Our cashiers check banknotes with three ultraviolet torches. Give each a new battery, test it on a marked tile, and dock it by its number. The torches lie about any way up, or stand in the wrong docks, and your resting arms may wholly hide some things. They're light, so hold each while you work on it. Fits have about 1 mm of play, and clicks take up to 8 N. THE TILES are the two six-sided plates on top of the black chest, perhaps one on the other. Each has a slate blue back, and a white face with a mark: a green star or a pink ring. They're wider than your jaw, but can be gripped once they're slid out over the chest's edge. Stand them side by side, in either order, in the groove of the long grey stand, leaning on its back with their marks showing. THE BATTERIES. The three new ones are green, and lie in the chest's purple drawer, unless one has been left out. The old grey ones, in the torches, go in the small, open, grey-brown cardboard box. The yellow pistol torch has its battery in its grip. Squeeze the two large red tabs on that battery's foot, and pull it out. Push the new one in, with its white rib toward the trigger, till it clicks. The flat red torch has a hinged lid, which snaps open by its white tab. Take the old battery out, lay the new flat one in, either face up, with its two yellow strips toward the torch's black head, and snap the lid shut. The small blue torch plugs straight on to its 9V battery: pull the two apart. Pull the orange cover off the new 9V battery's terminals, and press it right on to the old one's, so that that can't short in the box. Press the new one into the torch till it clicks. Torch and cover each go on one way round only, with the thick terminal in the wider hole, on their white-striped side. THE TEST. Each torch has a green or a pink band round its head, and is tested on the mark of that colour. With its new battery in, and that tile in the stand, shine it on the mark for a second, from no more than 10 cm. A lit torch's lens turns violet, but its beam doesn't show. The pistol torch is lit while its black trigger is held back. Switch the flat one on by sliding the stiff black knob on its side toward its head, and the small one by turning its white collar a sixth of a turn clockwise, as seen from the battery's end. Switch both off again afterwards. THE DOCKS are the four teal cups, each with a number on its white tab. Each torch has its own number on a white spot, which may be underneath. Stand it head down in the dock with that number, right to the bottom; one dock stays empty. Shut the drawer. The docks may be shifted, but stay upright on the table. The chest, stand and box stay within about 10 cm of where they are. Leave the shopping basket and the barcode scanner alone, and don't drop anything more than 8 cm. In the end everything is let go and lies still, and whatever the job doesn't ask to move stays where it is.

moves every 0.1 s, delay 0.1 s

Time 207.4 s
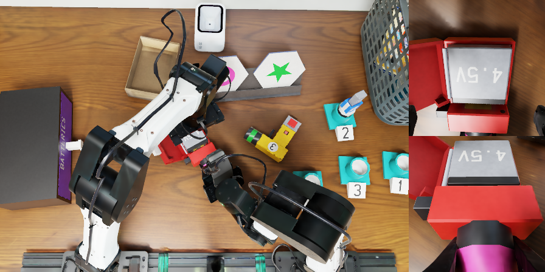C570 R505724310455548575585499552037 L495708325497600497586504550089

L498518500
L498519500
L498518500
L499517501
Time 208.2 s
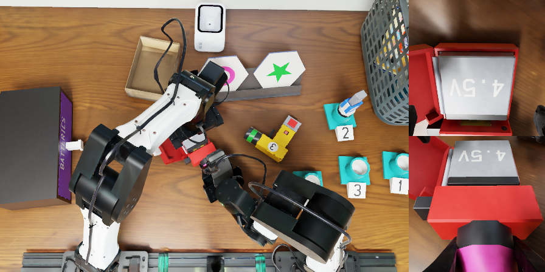C570 R505724310455548575585499552037 L496713326499600500586501550089

L497523498496501502500
L496521497496501503500
L497519498496501502500
L497518498497501502500
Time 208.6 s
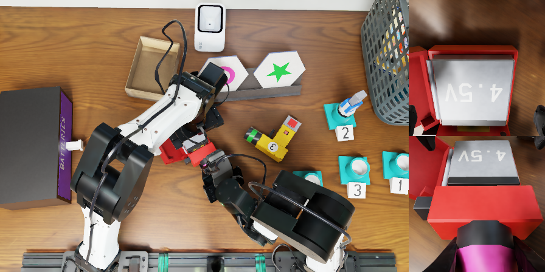C570 R505724310455548575585499552037 L496715326499600500587501550089

L497518498497500502500
L496518498497500502500
L496514497497500502500
L497508499
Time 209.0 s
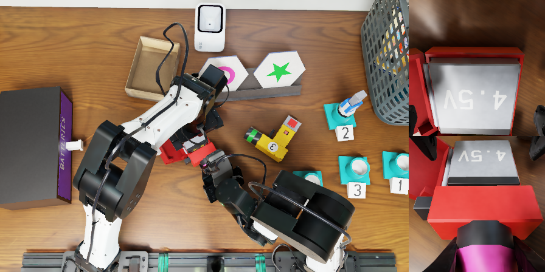C570 R505724310455548575585499552037 L496718325498600498587503550089

L499502501
hold
hold
hold
L499501500500500500460
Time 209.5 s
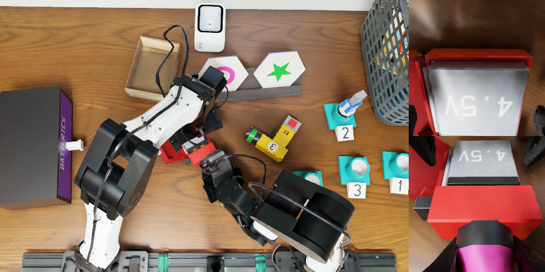C570 R505724310455548575585499552037 L495719325498600497587503550089

L499501500500500500460
L500500500499500501460
L499500500499500501460
L500500500500500500460
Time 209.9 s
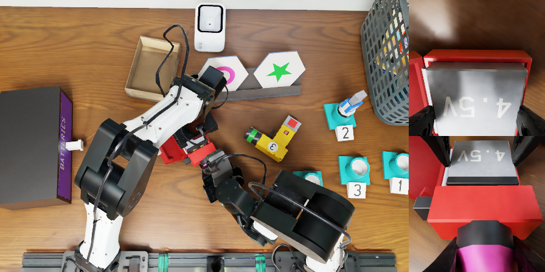C570 R505724310455548575585499552037 L495719325498600497587503550062

L500500501500500500460
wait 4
R504510494496499497490
R508520489493498494490
R508519489494498494490 L500493501
R507517490494498495490 L500487501
R507517490494498495490 L501479501
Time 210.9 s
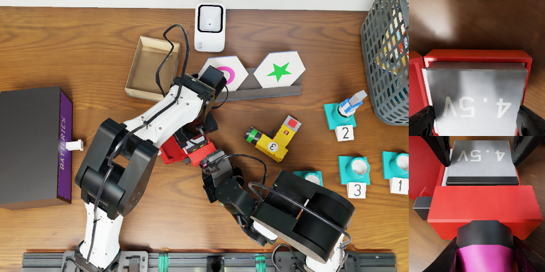C570 R505724310455548575585499552037 L495719325498600497587503550062

R507517490494498495490 L501471502
R507517490494498495490 L496463508503503500490
R507517490494498495490 L493455515504506499490
R506516491495498495490 L487461529508511498490
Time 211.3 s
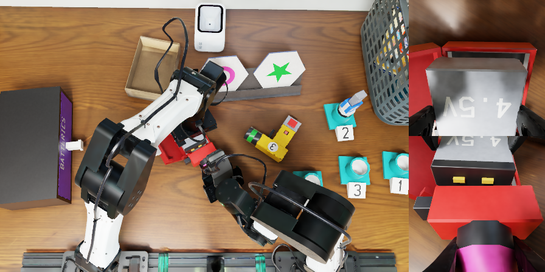C570 R505724310455549575585499552037 L494713325495600492587508549062

R506516491495498495490 L482471538510515498490
R506516491495498495490 L478480535508518499490
R504512493496498497490 L476485535507520501490
R502507496497499498490 L475488535506521502490
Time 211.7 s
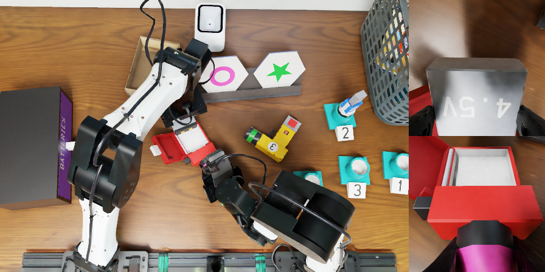C570 R505724310455549575585499552037 L487707335498600498592503539062

R501505497498499499490 L477488534506521502490
R500501499499499500490 L476487535507521502490
R499499500500500501490 L476486536507522501490
R498496502501500501490 L477486534507521501490
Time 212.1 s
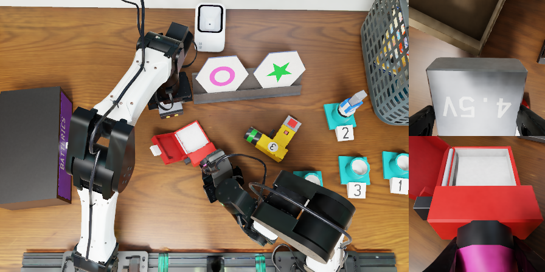C570 R505724310455549575585499552037 L479707346497600501598502522062

R499498501 L476487535507522502490
R499498501 L476486535507522502490
R499498501 L477486534507521502490
R499498501 L478495532506520502490
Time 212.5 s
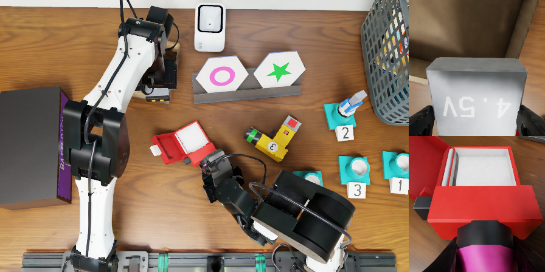C570 R505724310455549575585499552037 L470707357498600505600502503062

R499498501 L481502529506519502490
R499498501 L488503521505515502490
R499498501 L495505514505510501490
R499498501 L499509510504506501490
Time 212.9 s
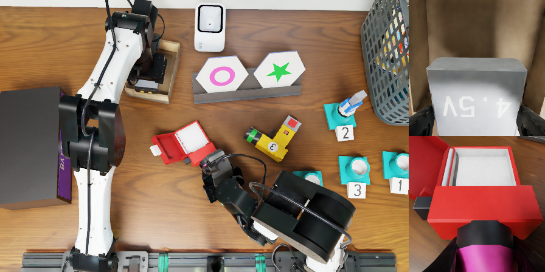C570 R505724310455549575585499552037 L464709363498600507599503488062

R499498501 L499515507503503501490
R499498501 L499518501
R499498501 L499512497
L500505500
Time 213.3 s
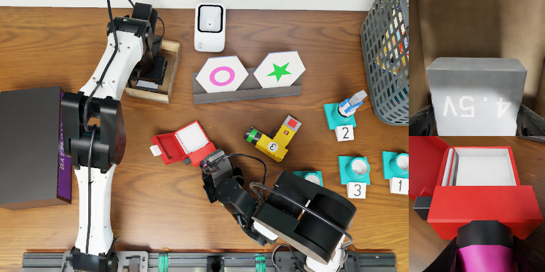C570 R505724310455549575585499552037 L463715365498600509599503484062

L500503500
L500504500
L500505499
L500504500
